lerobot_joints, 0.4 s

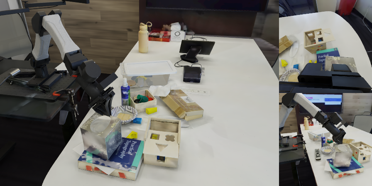R joints -37 130 91 -9 -16 -12, 459 -303 191, 68 -18 -71, -30 -95 -5, 4. Camera 704 -1005 726, -14 85 -50, 99 16 0
{"j1.pos": -37.3, "j2.pos": 130.0, "j3.pos": 91.4, "j4.pos": -8.8, "j5.pos": -15.7, "j6.pos": -12.1, "grip.pos": 5}

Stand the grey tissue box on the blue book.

{"j1.pos": -37.8, "j2.pos": 131.6, "j3.pos": 90.6, "j4.pos": -3.7, "j5.pos": -15.4, "j6.pos": -14.0, "grip.pos": 0}
